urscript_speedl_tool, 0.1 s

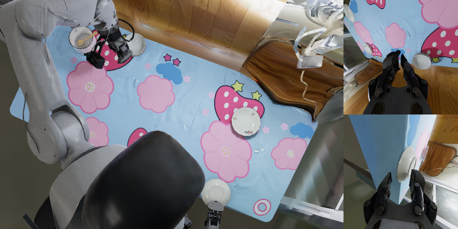R 164 1463 -129, 16 49 85, 10 -87 48, 49. L -171 1290 406, 25 87 -43, -67 47 58, 0. Camera 1470, 0 99 15, 100 0 0

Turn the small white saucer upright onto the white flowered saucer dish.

speedl(in_tool([0.000, 0.000, 0.000, -0.01, -0.03, 0.02]), a=5) # right
rq_move(150) # right
speedl(in_tool([0.000, 0.000, 0.000, 0.00, 0.00, 0.00]), a=5) # left
rq_move(255) # left
